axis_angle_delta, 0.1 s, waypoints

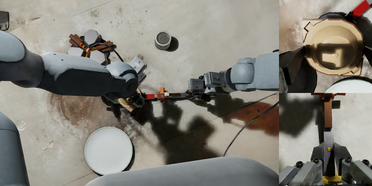R 330 -192 18, 4 48 -88, 100 -10 0, 15. L 344 23 77, 4 -6 -100, -73 -68 1, 86. Camera 117 19 1204, 20 -3 -98, -14 -99 0

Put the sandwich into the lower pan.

right position: 0.0 0.0 0.0; rotation: -0.82 -0.38 -0.42 0.3; gripper: 0.8
left position: 1.4 -0.6 -1.0; rotation: 0.14 -0.19 -0.97 1.9; gripper: 8.2
